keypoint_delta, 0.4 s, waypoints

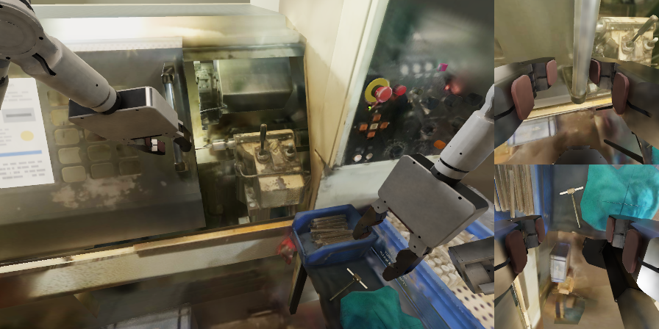R 338 560 352, -11 99 5, 29 8 -95, 101. L -210 366 563, 7 75 66, 99 -11 2, 58. Base. Camera 797, 0 60 80, 100 0 0

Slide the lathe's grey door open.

R500500500 L479499495490503501499501498 B500500500
